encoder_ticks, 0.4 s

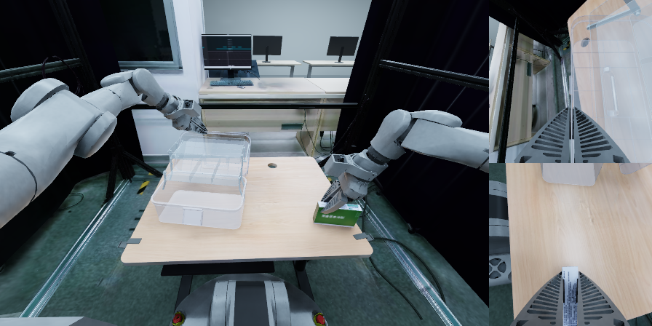R joints -20 -74 -54 -114 12 -41 69, 363 -256 81, 17 29 -94, 98 -14 13, 23. L joints -7 21 41 -20 28 -27 -58, 683 200 214, 57 -41 -71, -75 9 -65, 3. Base. Camera -126 23 574, 84 0 -54, 0 -100 1
1824,1207,1436,746,2182,1582,2828,23,1965,2292,2513,1825,2363,1742,1391,3,0,0,2048

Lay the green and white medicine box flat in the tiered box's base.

1878,1223,1421,691,2205,1515,2835,15,1965,2292,2513,1825,2363,1742,1391,1,0,0,2048
